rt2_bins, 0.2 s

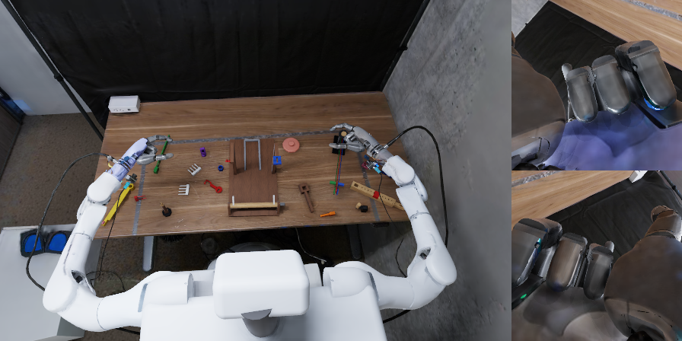R 572 -316 294, 13 87 -47, -98 19 9, 63, tips -68 -131 238, -67 -207 237, -27 -148 137, -6 -149 133, 15 -156 127. L 542 306 305, 9 -93 -37, 97 17 -20, 63, tips -60 137 231, -63 213 230, -23 156 128, -4 159 124, 14 165 116. Camera -113 17 1304, 48 -2 -87, -4 -100 0

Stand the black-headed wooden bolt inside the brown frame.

0 119 117 133 106 119 143 103 129 126 128 129 131 128 128 128 128 128 128 128 128 128 128 116 140 130 152 121 114 104 129 131 128 129 125 128 128 128 128 128 128 128 128 128 128
